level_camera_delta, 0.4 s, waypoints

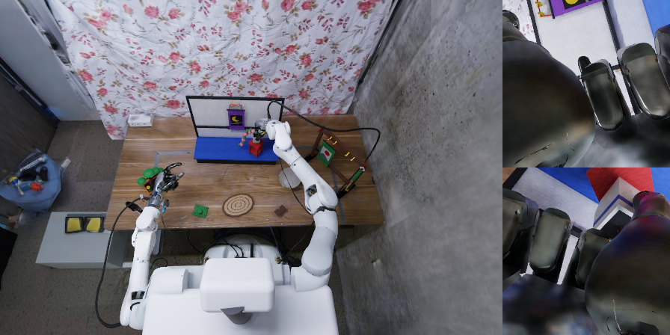R 47 1154 817, -28 95 -9, -11 -12 -99, 36, tips 0 -149 240, 0 -198 242, 9 -149 145, 31 -152 139, 49 -153 126. L -315 1127 596, 87 -23 43, -29 47 84, 71, tips -41 132 229, -42 217 227, -17 158 128, 3 162 122, 21 171 111. Camera 1379, 1 88 48, 100 -1 0

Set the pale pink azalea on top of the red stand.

R501513497499500500485 L500500500500500500502t500500500i500500500
